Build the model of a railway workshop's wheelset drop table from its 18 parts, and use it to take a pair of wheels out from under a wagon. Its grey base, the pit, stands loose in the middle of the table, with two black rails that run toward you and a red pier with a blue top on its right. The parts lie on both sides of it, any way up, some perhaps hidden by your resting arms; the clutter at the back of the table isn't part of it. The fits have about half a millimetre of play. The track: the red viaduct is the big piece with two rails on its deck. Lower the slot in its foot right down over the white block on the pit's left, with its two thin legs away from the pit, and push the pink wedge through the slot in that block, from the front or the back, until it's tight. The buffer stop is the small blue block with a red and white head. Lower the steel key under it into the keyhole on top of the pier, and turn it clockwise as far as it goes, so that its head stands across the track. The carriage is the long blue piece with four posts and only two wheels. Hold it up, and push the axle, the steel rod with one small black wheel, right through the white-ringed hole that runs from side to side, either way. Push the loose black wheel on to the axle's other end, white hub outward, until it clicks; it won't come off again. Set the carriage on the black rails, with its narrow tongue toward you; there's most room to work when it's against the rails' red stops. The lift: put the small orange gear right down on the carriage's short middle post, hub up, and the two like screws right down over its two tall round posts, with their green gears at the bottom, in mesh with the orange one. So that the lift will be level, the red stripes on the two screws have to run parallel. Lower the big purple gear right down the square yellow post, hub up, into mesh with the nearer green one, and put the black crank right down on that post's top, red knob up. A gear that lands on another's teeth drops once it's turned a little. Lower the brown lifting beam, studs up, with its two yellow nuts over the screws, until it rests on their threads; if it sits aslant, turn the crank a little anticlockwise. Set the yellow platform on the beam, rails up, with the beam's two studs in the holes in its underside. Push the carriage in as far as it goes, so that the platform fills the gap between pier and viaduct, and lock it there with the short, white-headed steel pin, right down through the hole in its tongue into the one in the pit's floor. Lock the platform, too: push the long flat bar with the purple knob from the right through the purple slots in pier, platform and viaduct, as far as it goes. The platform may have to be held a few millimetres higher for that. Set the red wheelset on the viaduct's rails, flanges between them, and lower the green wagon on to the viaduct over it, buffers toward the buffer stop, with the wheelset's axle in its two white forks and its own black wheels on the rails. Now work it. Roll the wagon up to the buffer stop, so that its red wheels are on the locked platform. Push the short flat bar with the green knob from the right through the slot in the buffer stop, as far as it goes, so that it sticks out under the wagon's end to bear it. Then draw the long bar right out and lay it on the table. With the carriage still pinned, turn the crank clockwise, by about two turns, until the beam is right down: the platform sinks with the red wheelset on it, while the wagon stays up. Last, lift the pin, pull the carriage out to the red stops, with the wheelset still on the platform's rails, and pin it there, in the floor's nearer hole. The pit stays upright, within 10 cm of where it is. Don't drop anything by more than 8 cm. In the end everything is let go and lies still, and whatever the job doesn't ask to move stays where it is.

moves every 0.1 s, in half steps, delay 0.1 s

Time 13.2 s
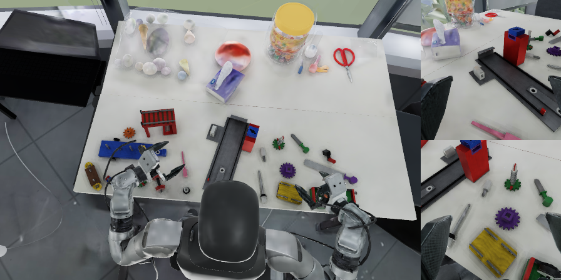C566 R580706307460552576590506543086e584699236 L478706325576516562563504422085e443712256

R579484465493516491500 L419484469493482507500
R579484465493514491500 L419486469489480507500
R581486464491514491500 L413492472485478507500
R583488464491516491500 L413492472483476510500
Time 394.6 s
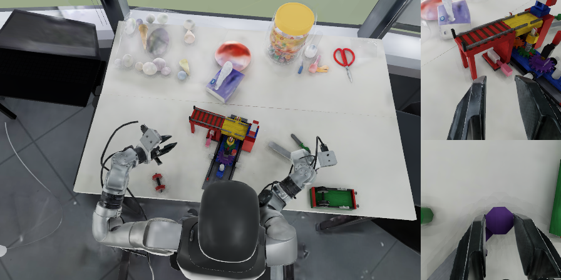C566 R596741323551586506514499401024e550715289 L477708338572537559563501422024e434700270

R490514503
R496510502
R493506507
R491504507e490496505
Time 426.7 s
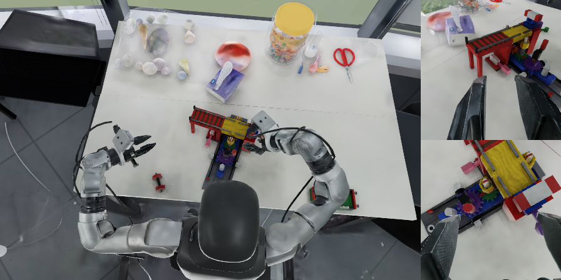C566 R537703339455580539573508568071e581673291 L462698333576530558561497421024e430692264

R446484483503474508500 L453492490493478511500
R446486485507474507500 L451498492495476512500
R434484482507468511500 L439512490492470517500
R447488487507474509500 L451514490491476513500
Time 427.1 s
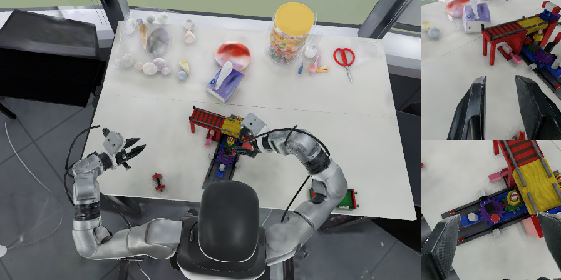C566 R526701335444577531559512580071e579672293 L454698331565539565572497430024e430690260

R449490489509476509500 L449522491493476513500
R440494485509472509500 L441536489491472515500
R447496487507474509500 L445536489491474515500
R446506485507474509500 L468516497497486510500
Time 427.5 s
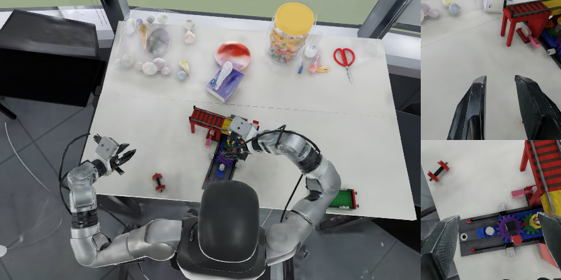C566 R516700332434572523544512589071e576674296 L445704329552547571581499441024e430689256

R436514482507468511500 L484502499501494506500
R448510485507474507500 L490500499
R451514488509476507500 L490500499
R442524483507472509500 L492502499
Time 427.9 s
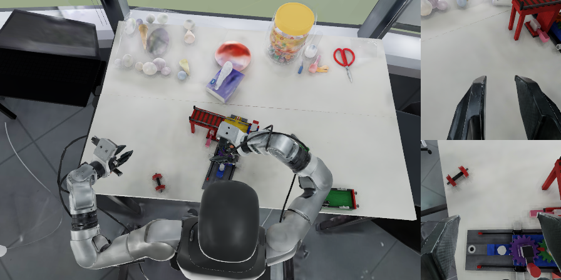C566 R507702329427568513529512595071e572677299 L444705329549549572583501444024e430689255

R446522485507474509500 L490502499
R451526488509476509500 L492500501
R444532485509472511500 L496500500
R446530485507474509500
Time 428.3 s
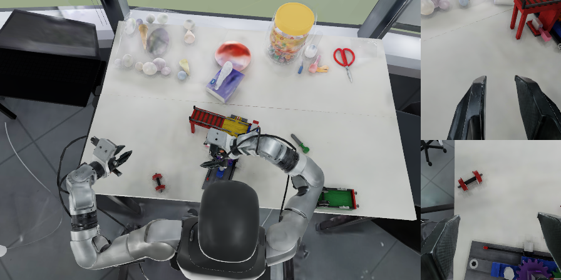C566 R497707325422563502512511599071e569681301 L443705329548550573583502445024e430689255

R451534488509476509500
R447544487507474509500
R446544485507474509500
R449546487509474509500
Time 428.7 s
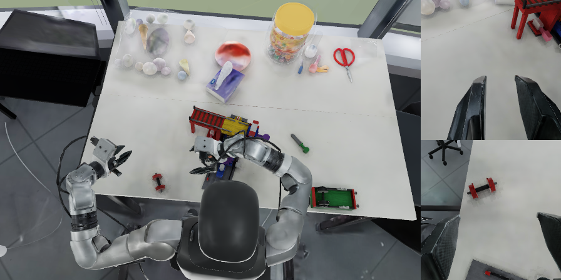C566 R487714323419558491496510599071e562687303 L443705329547550573583502445024e430689255

R451552486509474509500
R448554485509472509500
R453554486509476507500
R461552488507478507500
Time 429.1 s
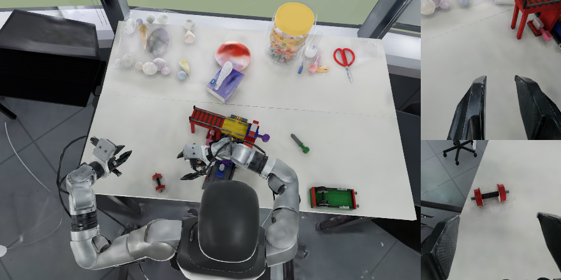C566 R478724320418553480480506598071e554693303 L443705329547550573583502445024e430689255

R469548489507482505500
R475540492507484505500
R481526492504488504500
R483520493504492502500
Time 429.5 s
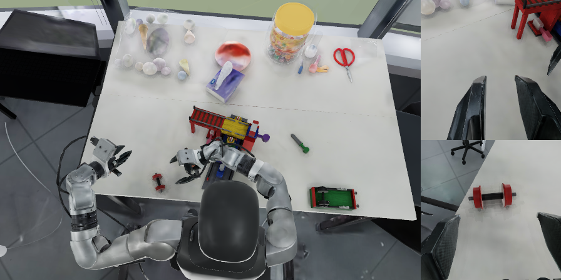C566 R473732319418551474471503596071e547697302 L443705329547550573583502445024e430689255

R481516490502494502500
R481514486502494500500
R483512488502494500500
R483510488502494500500
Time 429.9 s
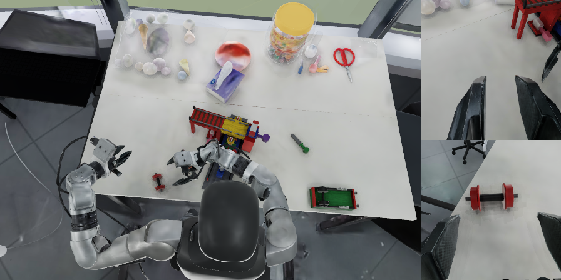C566 R470735318418551473470502595071e543699301 L443705329547550573583502445024e430689255

R483510488502494502500
R485512487502494502500
R489508489
R493504489
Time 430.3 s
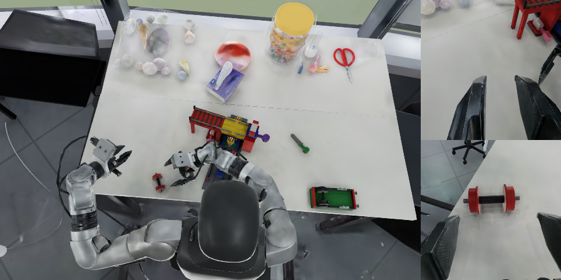C566 R468736318418550472469501595071e540700301 L443705329547550573583502445024e430689255

R495500488
R495500488
R493500489
R493500489
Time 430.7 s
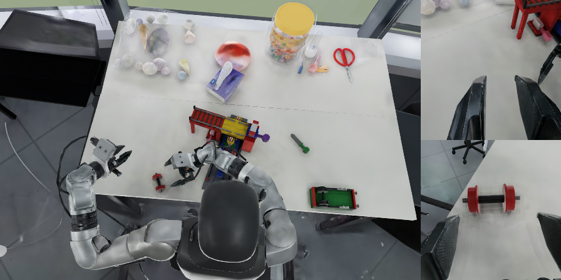C566 R468737318418550472469501595071e540700301 L443705329547550573583502445024e430689255

R495500492
R498498496
hold
hold
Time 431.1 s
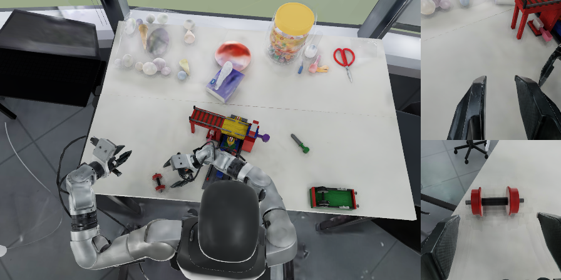C566 R467737317418550471467501594071e539700300 L443705329547550573583502445024e430690255

hold
R489506493
R481512490
R483512493
R488514499
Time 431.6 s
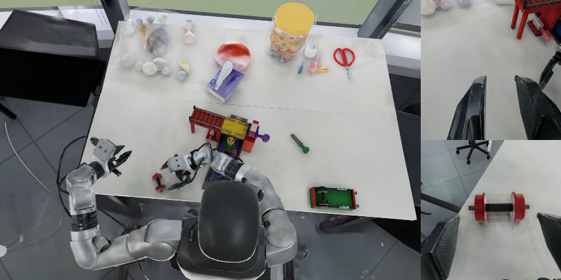C566 R465737315419550470465501594071e537700300 L443705329547550573583502445024e430690255

R488512497
R488514495
R490514497
R492512499
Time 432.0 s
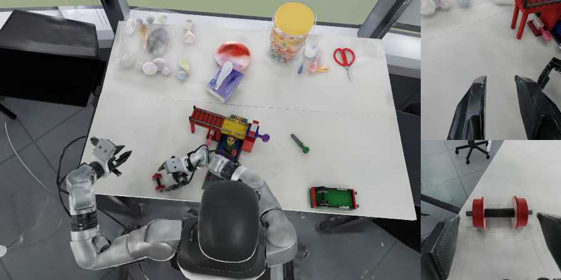C566 R462739314419550470466501594071e534700299 L443705329547550573583502445024e430690255

R492510499
R492510497
R492510497
R498508498
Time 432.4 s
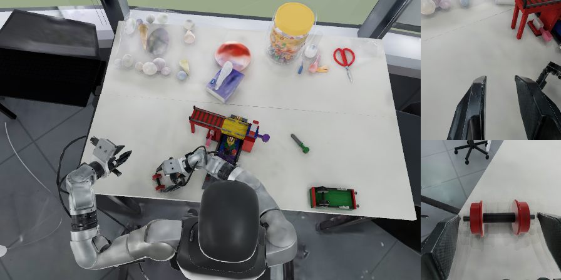C566 R460740314419550471466500594071e532701298 L443705329547550573583502445024e430690255

R502506500
hold
hold
R502504500
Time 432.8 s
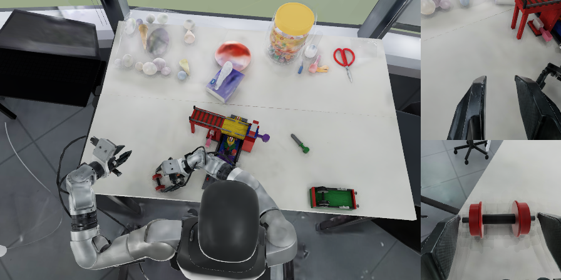C566 R460741313419550471466500594071e531701298 L443705329547550573583502445024e430690255

hold
hold
hold
hold
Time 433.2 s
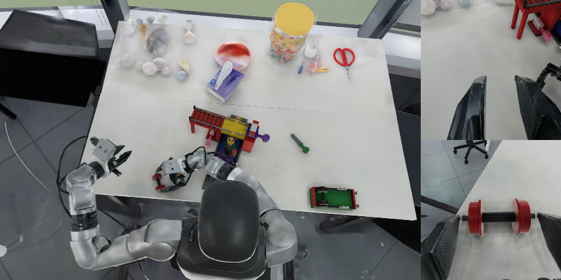C566 R460741314419550471467500594071e531701297 L443705329547550573583502445024e430690255

R500500498498498500469
R500500498498498500469
R500500500500500500482
R500498502500500500488
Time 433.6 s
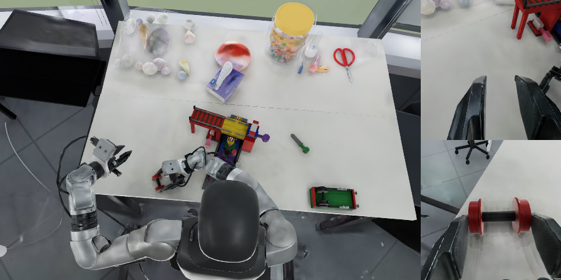C566 R460741313419550470466501594054e531701297 L443705329547550573583502445024e430690255

R500482500500500500488
R498466500500500500488
R496446498
R493434495
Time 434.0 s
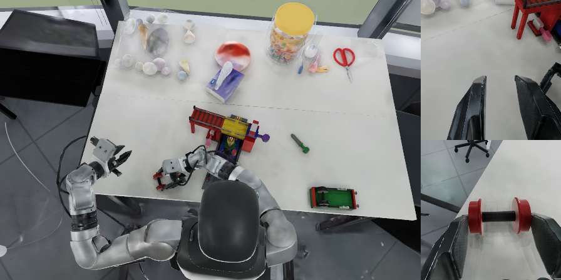C566 R461739314420551470466501594054e533700299 L443705329547550573583502445024e430690255

R495454494
R493474495
R494488499
R496490502
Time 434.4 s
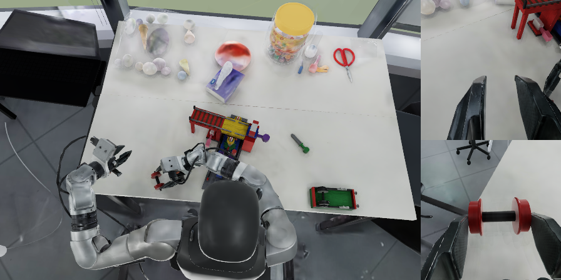C566 R461733313420551470466501594054e536698301 L443705329547550573583502445024e430690255

R496490502
R496490502
R496492502
R498496500
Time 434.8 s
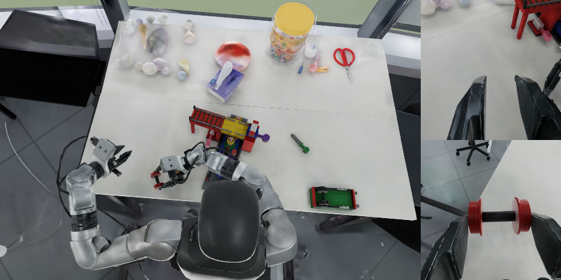C566 R461732313419551470466501594054e536697301 L443705329547550573583502445024e430690255

hold
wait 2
R515486515500506500490
R529472529500510500490
R544462540500516500490
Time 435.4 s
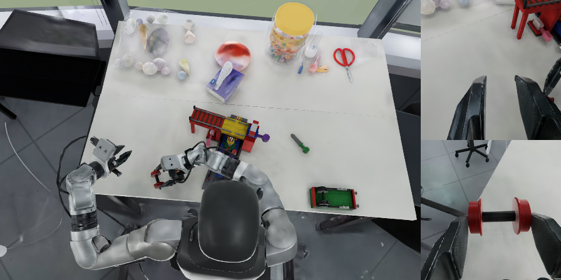C566 R462730315418550472468501595054e538697302 L443705329547550573583502445024e430690255

R546458542500518500490
R548456542498518500490
R546456544498518500490
R548460546498518500490
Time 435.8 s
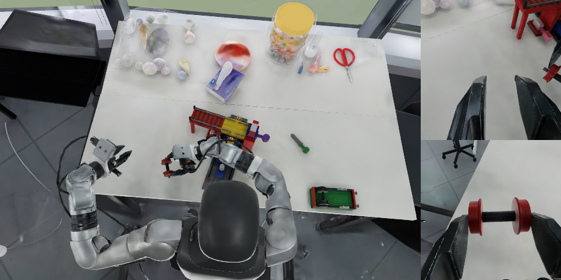C566 R471724323416551481479501598054e547694304 L443705329547550573583502445024e430690255

R551462550500520500490
R551462550500520500490
R553464551500522500490
R553466553500522500490
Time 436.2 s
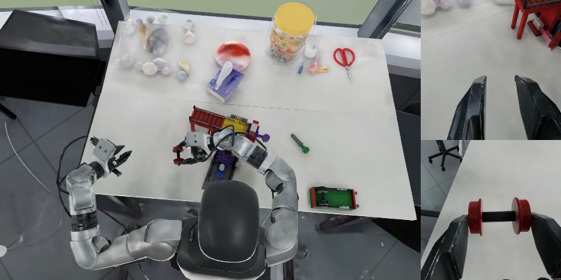C566 R480718332414551491491501600054e554690304 L443705329547550573583502445024e430690255

R555470555500522502490
R555470557500522502490
R558474559500522500490
R560476561500524500490
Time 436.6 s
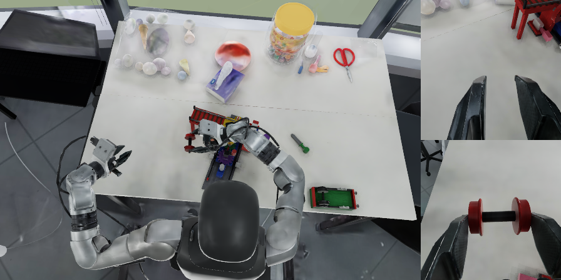C566 R490713341414551503504501600054e559687304 L443705329547550573583502445024e430690255

R562480563500524500490
R564480562500524500490
R562484561502524500490
R557488555502522500490
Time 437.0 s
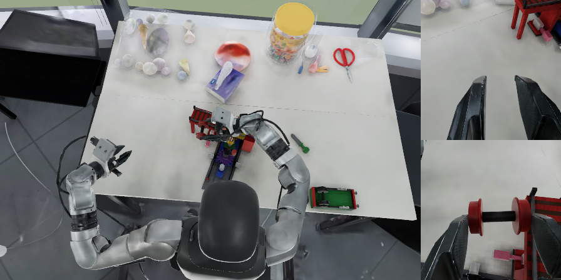C566 R500710351415551514518502598054e562685304 L443705329547550573583502445024e430690255

R551492548502520500490
R544492542502516498490
R537492535502514498490
R529500527502510498490
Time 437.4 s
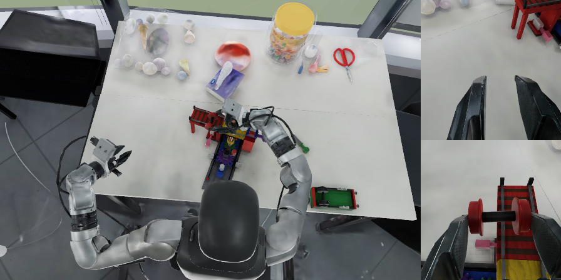C566 R507709358417550523528502596054e562684304 L443705329547550573583502445024e430690255

R520508518502506498490
R518512516504506498490
R515514513502506498490
R517516512
